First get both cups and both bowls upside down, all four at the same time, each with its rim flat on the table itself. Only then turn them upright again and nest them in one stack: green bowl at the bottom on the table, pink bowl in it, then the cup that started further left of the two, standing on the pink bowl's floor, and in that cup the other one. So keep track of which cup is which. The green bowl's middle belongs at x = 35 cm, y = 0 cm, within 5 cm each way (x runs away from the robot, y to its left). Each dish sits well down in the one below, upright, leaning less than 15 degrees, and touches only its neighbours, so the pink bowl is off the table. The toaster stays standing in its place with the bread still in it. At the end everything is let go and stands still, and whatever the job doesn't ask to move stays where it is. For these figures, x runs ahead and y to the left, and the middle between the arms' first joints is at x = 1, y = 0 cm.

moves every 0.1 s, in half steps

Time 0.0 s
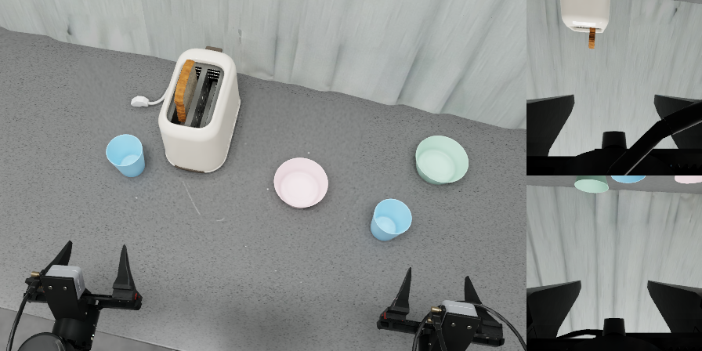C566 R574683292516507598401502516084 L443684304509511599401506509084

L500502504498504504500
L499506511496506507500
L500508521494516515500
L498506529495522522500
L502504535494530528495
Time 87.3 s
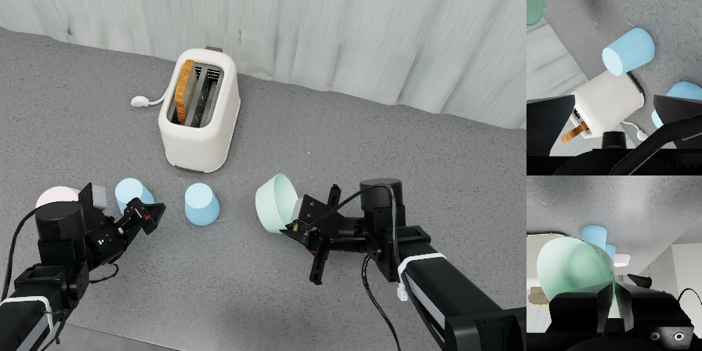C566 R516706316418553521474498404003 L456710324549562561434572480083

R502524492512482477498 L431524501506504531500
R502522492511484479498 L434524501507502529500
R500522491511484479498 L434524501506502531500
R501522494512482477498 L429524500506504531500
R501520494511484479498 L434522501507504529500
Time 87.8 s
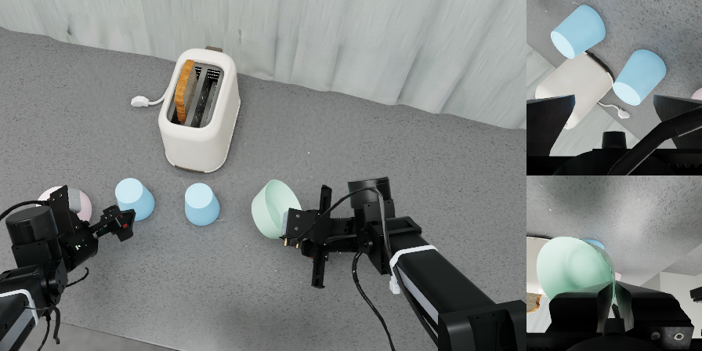C566 R516712315426565517487511401003 L440716324534569564418556484083

R502520492511484479498 L434522501507504529500
R500522491511482479498 L430522503508502532500
R501520494510484478498 L433522502506502531500
R501520494510484478498 L433520502506504531500
R501520494512484477498 L428522502508504532500
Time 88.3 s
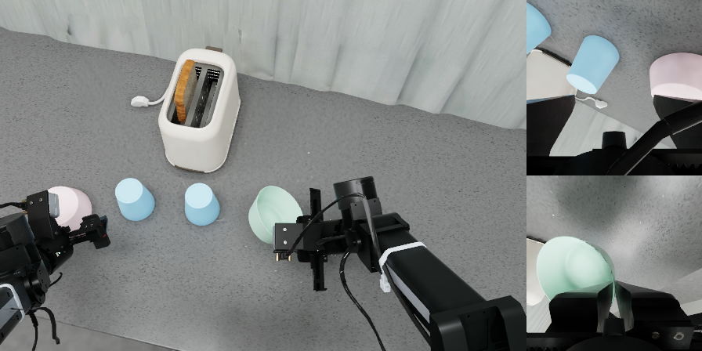C566 R517717314436576515503522402003 L423721324518572567407535488083

R502520492511484479498 L434518505509502530500
R502522492510484478498 L434520505509502530500
R504524493511482476498 L431524506509504530500
R502520492509484480498 L439522503508502527500
R503522495511482476498 L448526508508502527500
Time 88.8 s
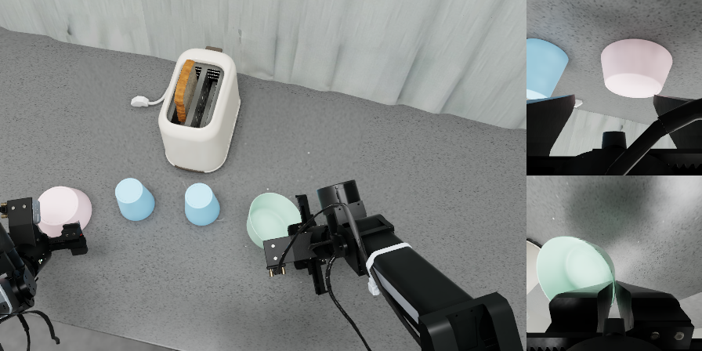C566 R517722313449585515520529406003 L408727325503570571401513491083

R502528492513480471498 L452534513508502527500
R503532490515476467498 L469532511506502522500
R505532491517476468498 L484522509506502515500
R507536492517476468498 L494510506503502506500
R506538494517478468498 L501502503
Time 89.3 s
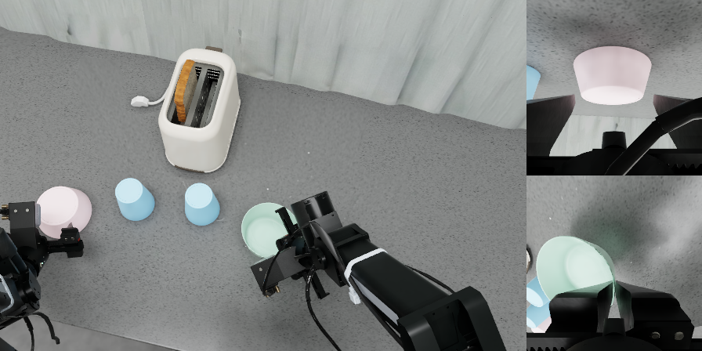C566 R518729311468593519545533417003 L403733327494568573400500492083

R504524497509486480498
R503522499506490485498
R503522499506492489498
R501524498506492489498
R501520498505494491498
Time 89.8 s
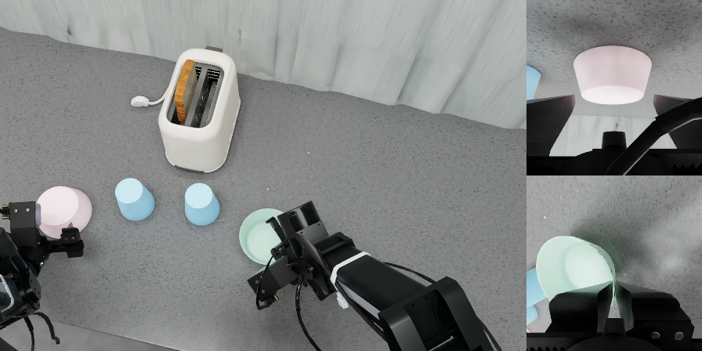C566 R518734311477595523555532423003 L403733327494568573400500492083

R501516498502494492498
R501516498501496494498
R502518496501496494498
R501516498503496495498
R500512496
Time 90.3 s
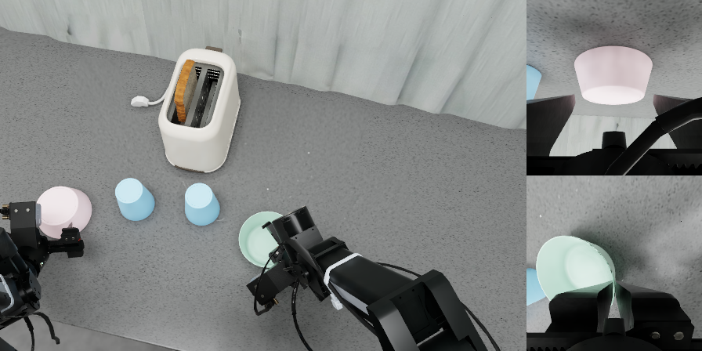C566 R518738311481595525559531425003 L403733327495568573400501493083

R499506497
R499504497
R502504496
hold
R502502496
R502502496
R502502496
hold
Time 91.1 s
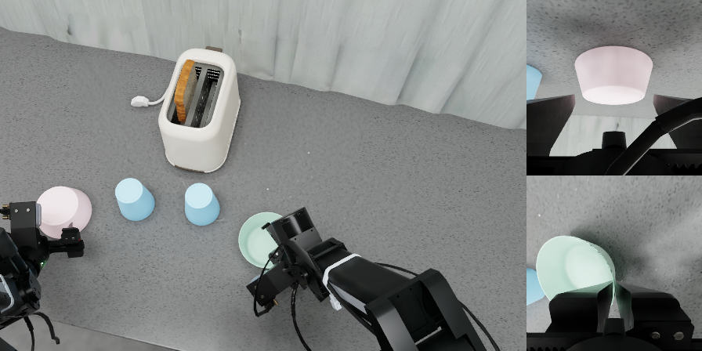C566 R518738311481595525559531426003 L403733327495568573400501493083

hold
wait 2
R499508497 L498510508
R500514496 L498522517
R499514497 L496528528
R498510504 L494528533
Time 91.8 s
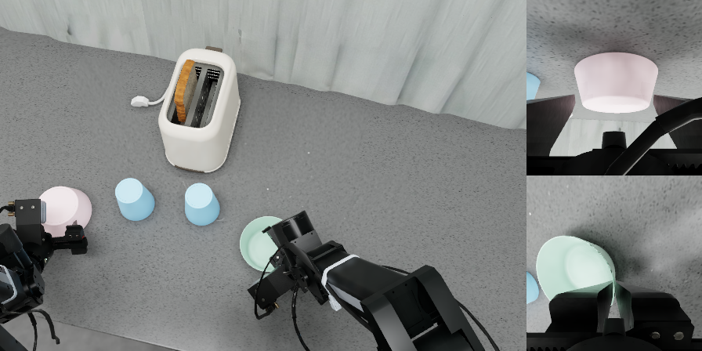C566 R519741310482595524559530425003 L403738330496568573400501494083

R497506505 L491518534
R498504504 L492508532
L494502524
L496504516
R500502500498500499522 L496506507499496502491
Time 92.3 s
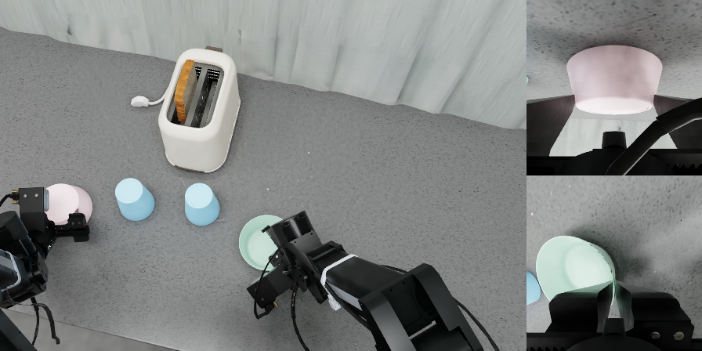C566 R518741310481595525559531426006 L403739336496567574400501494083

R501502498498500499522 L496506500499496502491
R501502498500500500515 L495506497499498502482
L495506497497498501491
L496506498497498501491
L497506496498498499491
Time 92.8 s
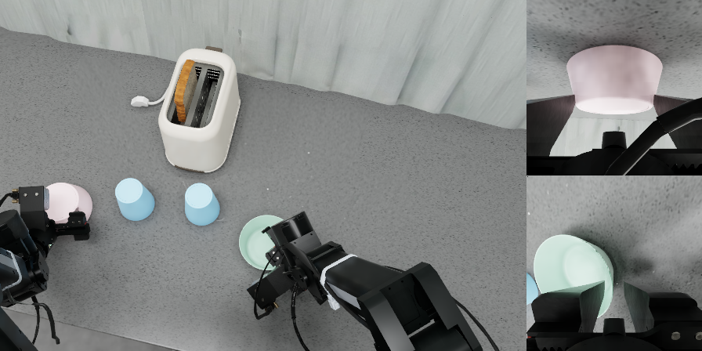C566 R519742310482595524559530425023 L403739337495567574400501493082

L497506496
R501488498 L497506496
R503478495 L498506495
R507470492 L498506495
R508472489 L500504496
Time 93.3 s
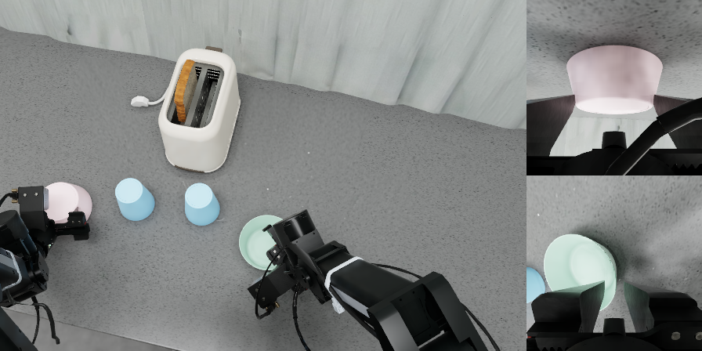C566 R519737310481595525559532426023 L402739337495566575400501493082

R508476489 L500504496
R507480490 L500504496
R507484492 L500504496
R506490494 L500504496
R506490494 L499504497
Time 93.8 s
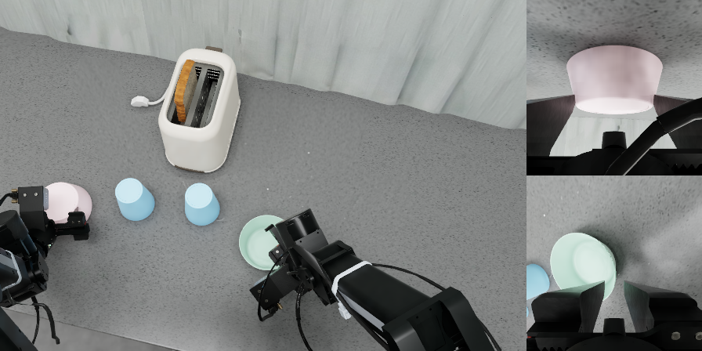C566 R520733308481595525559531426023 L402739337495566575400501493082

R506488494 L499504497
R506486494 L499504497
R505490496 L501504498
R502496496 L499504497
R502498496 L499502497
